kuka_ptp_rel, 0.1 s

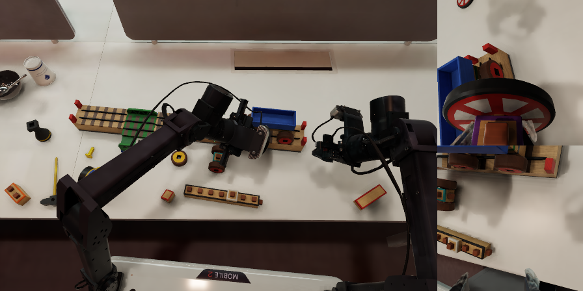R joints 1 89 91 -74 -26 2, 331 -224 215, 24 43 -87, 10 -90 -42, 38. L joints -36 108 97 -37 25 74, 375 -54 190, 21 -71 -67, -81 26 -53, 31. Camera 15 5 878, 43 4 -90, 8 -100 0

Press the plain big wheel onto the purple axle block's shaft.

R: PTP_REL {A1 -0.58, A2 -1.49, A3 -1.73, A4 1.09, A5 3.39, A6 -1.08}
R: GRIP(37.7)
L: PTP_REL {A1 -0.95, A2 1.02, A3 1.20, A4 -1.33, A5 -2.35, A6 3.25}
L: GRIP(0.0)
